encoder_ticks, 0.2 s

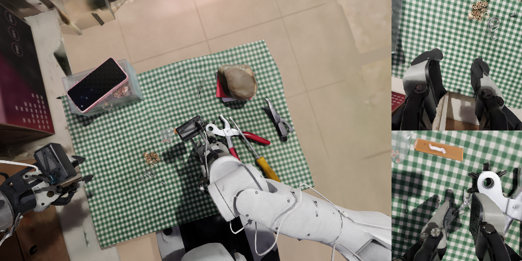R joints -72 -62 42 -112 -70 38 71, 358 -88 66, 45 12 -88, 26 -97 0, 21. L joints -19 -23 34 -109 21 -30 -29, 379 211 208, 13 -48 -86, -97 -26 0, 30. Camera 374 -71 683, 3 0 -100, -29 -96 -1
1226,1348,2522,779,1249,2477,2853,21,1835,1787,2435,803,2284,1708,1716,30

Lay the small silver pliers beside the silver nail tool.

1197,1353,2504,752,1222,2512,2853,22,1835,1787,2435,803,2284,1708,1716,30
